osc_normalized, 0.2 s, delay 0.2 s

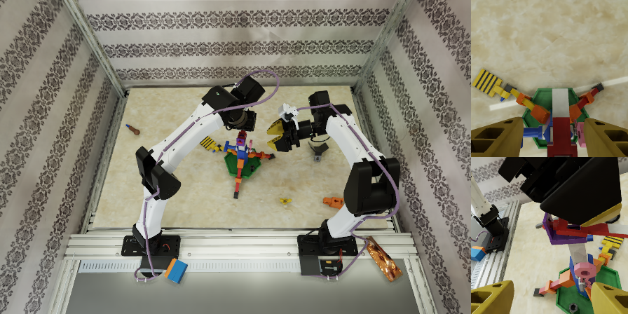R 297 -113 250, -3 94 -34, 95 -8 -31, 57. L 356 -14 257, 47 -13 -87, -23 -97 2, 45. Camera -173 -11 966, 49 2 -87, 0 -100 -2

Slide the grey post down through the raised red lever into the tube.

[0.000, 0.000, 0.000, 0.000, 0.000, 0.000, -0.22, 0.004, -0.001, -0.003, 0.000, 0.008, 0.001, 0.01]
